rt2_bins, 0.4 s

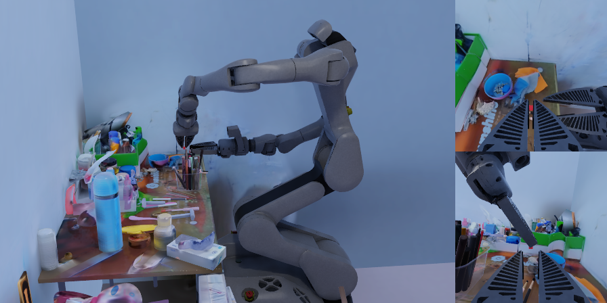R 476 -201 104, 100 8 0, 8 -99 11, 29. L 517 -194 129, 5 -62 -78, -100 -8 0, 7. Camera 556 1842 838, -10 -93 -34, -99 11 0

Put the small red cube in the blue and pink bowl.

0 139 130 126 128 128 128 192 128 128 128 128 128 128 255
